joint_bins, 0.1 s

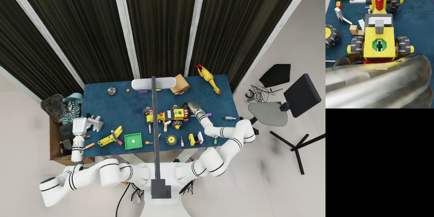R joints 36 -75 21 -99 -43 42 -16, 437 -180 108, 0 73 -69, 100 0 0, 75, tips -9 74 139, -18 139 151, -18 82 83, -33 77 73, -53 77 67. L joints 13 -64 -32 -97 102 66 1, 354 432 240, 58 -34 -74, 81 12 58, 49, tips -3 85 144, 13 129 162, 19 77 104, 39 77 99, 54 76 80. Camera -154 7 1356, 45 -3 -89, -6 -100 0

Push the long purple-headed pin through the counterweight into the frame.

129 127 128 128 128 128 128 211 128 128 128 128 128 128 128 128 128 128 128 128 128 128 128 128 128 128 128 128 128 128 124 128 128 128 128 128 128 128 128 128 128 128 128 128 128 128
